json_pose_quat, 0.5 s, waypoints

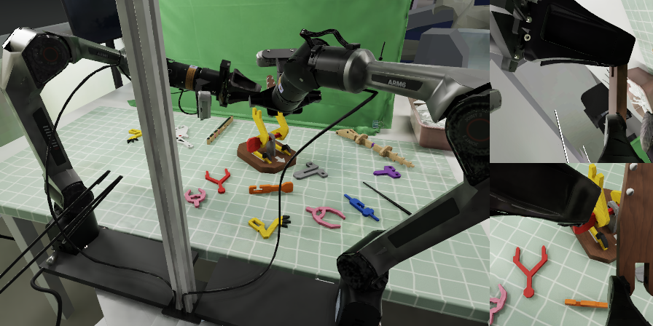R 255 -85 257, 67 33 -67, 45 -89 1, 27. L 281 -23 281, 13 -97 -19, 50 23 -83, 19. Camera -390 -207 531, 81 25 -54, 29 -96 0
{"right": {"position": [0.255, -0.085, 0.257], "rotation": [0.091, -0.888, -0.212, -0.398], "gripper": 0.027}, "left": {"position": [0.281, -0.023, 0.281], "rotation": [0.213, 0.163, 0.755, -0.598], "gripper": 0.019}}

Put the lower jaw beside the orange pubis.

{"right": {"position": [0.254, -0.075, 0.163], "rotation": [0.081, -0.963, 0.019, -0.256], "gripper": 0.000}, "left": {"position": [0.356, 0.052, 0.332], "rotation": [0.329, -0.035, 0.717, -0.614], "gripper": 0.020}}
